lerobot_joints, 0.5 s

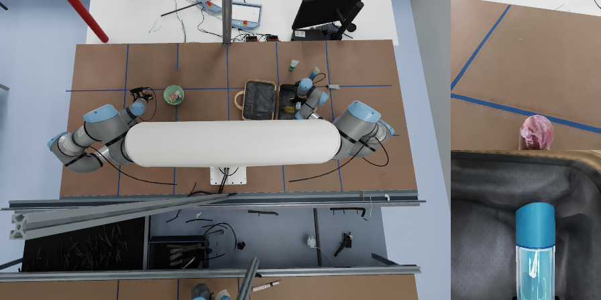R joints 50 -88 100 -78 115 54, 453 -539 25, -2 -21 -98, -14 -97 21, 35. L joints -42 -81 -96 -144 -80 -74, 522 604 74, 62 15 -77, 24 -97 0, 56. Camera -175 29 1620, 18 0 -98, -3 -100 0
{"right_j1.pos": 49.6, "right_j2.pos": -87.9, "right_j3.pos": 99.9, "right_j4.pos": -78.1, "right_j5.pos": 115.4, "right_j6.pos": 53.9, "right_grip.pos": 40, "left_j1.pos": -41.9, "left_j2.pos": -80.6, "left_j3.pos": -95.8, "left_j4.pos": -144.2, "left_j5.pos": -79.9, "left_j6.pos": -74.3, "left_grip.pos": 64}

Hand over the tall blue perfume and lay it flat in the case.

{"right_j1.pos": 49.6, "right_j2.pos": -88.0, "right_j3.pos": 99.9, "right_j4.pos": -78.1, "right_j5.pos": 115.4, "right_j6.pos": 53.9, "right_grip.pos": 0, "left_j1.pos": -42.9, "left_j2.pos": -85.2, "left_j3.pos": -88.1, "left_j4.pos": -147.4, "left_j5.pos": -80.7, "left_j6.pos": -73.6, "left_grip.pos": 64}
